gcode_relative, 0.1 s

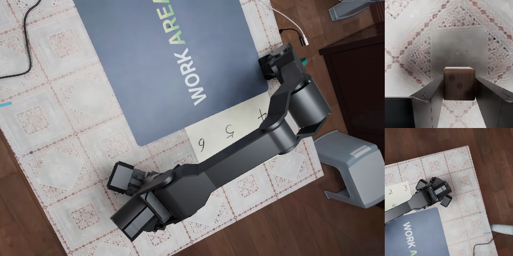R 449 135 65, 20 23 -95, 68 -73 -3, 27. Camera 420 -87 747, -19 19 -96, -88 39 25

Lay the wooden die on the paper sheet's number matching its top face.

G91 G1 X-20.8 Y8.9 Z2.8 A0.0 B0.0 C0.0 S21.2
